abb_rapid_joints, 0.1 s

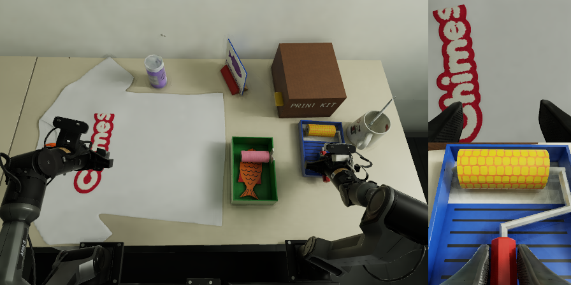R joints -29 93 -21 -38 -31 16, 304 -397 34, 71 -5 -70, -7 -100 0, 26. L joints 7 64 -47 -13 51 26, 264 295 189, 45 -10 -89, -22 -98 0, 67. Camera 2 -1 874, 39 -3 -92, -2 -100 3
T_ROB_R: MoveAbsJ [-28.6,93.3,-20.6,-37.9,-30.6,16.2], vmax, fine, tool0;
T_ROB_R: g_MoveTo 25.9;
T_ROB_L: MoveAbsJ [7.3,64.2,-46.9,-12.7,50.5,25.9], vmax, fine, tool0;
T_ROB_L: g_MoveTo 66.9;

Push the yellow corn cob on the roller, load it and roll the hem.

T_ROB_R: MoveAbsJ [-28.6,93.3,-20.6,-38.0,-30.5,16.2], vmax, fine, tool0;
T_ROB_R: g_MoveTo 41.5;
T_ROB_L: g_MoveTo 67.2;
